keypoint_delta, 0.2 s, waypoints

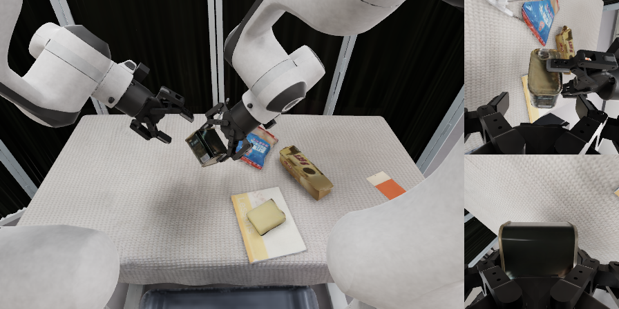R -63 496 563, -71 71 -1, 51 50 -70, 82. L -138 437 556, 71 71 2, 70 -71 2, 85. Camera 669, -1 69 73, 100 2 0

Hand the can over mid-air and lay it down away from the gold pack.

R499501501515515478484484521 L506505500501500499501500500
